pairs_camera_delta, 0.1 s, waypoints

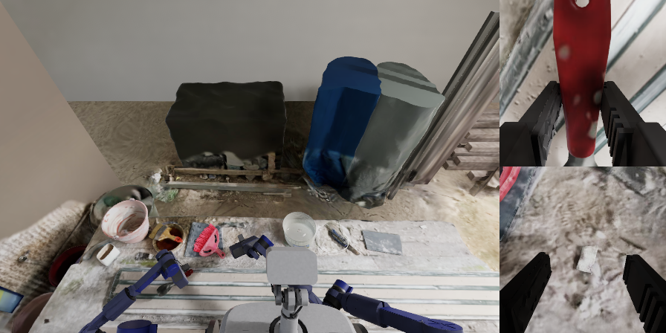R -47 416 1312, -23 13 96, 91 -33 26, 44. L -334 543 1185, 6 65 76, 57 60 -56, 22. Camera 1318, -2 -68 -74

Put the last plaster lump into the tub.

R: position x=+0 y=+3 z=+11 rotation rx=-0.1 ry=+0.6 rz=-0.2 grip=+1 | L: position x=+0 y=+1 z=+0 rotation rx=-0.1 ry=+0.1 rz=+0.1 grip=-22
